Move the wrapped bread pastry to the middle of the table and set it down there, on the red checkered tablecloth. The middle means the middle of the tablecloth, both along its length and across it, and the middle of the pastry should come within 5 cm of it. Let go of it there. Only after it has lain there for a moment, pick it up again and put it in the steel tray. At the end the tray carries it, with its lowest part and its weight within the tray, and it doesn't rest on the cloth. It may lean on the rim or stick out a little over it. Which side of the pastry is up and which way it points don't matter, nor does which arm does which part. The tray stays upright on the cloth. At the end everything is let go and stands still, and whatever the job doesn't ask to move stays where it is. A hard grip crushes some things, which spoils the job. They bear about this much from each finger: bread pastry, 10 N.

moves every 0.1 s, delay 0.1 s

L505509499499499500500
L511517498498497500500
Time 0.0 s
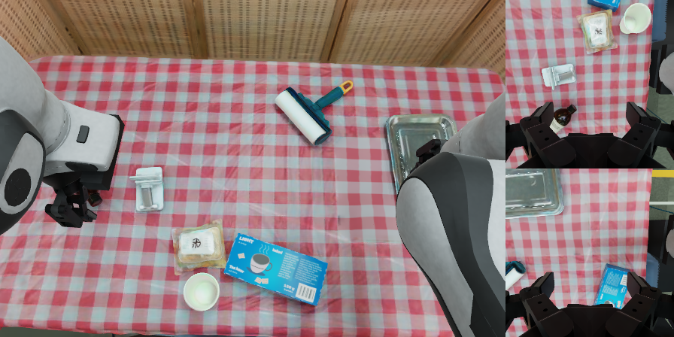C569 R566638288499600499495499400085e559552171 L442638296500600498492498400085e435552179

L518530496497496500500
L526541495497495500500
L529545495496495499500
L531548494496495499500
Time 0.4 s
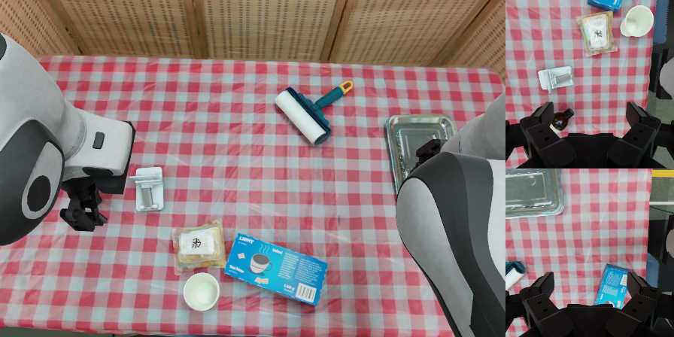C569 R566638288499600499495499400085e559552171 L446646294499600496495496400085e435551182

L531548494496495499500
L531548494496494499500
L524537496497495499500
L524537496497495499500
